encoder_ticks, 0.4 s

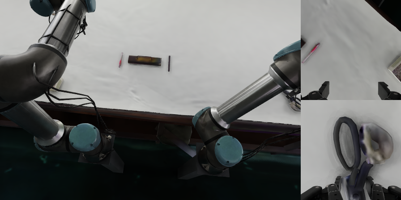R joints 28 -54 90 -125 -90 -94, 434 -827 22, -1 0 -100, -53 85 1, 48. L joints 94 -86 93 -97 -90 -38, 510 470 281, -1 0 -100, -67 74 1, 87. Camera -184 24 954, 47 2 -88, 9 -100 2
2370,1429,3071,622,1023,983,48,3113,1072,3103,947,1023,1613,87

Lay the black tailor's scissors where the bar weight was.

2370,1395,3052,671,1023,982,7,3113,1072,3103,947,1023,1613,88
